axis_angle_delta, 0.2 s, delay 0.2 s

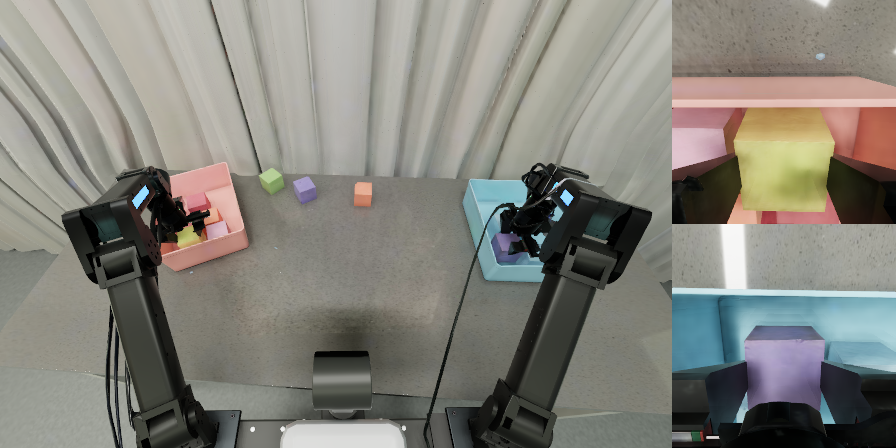R 434 -472 73, -1 0 -100, 100 -5 -1, 54. L 474 441 79, 7 1 -100, -37 93 -2, 53. Camera -1 2 759, 60 1 -80, -1 -100 -2

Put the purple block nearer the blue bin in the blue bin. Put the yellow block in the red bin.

right position: 0.1 0.1 -1.5; rotation: 0.78 -0.58 -0.26 0.5; gripper: 7.2
left position: 0.4 0.4 -1.9; rotation: 0.89 -0.37 0.25 1.4; gripper: 7.2
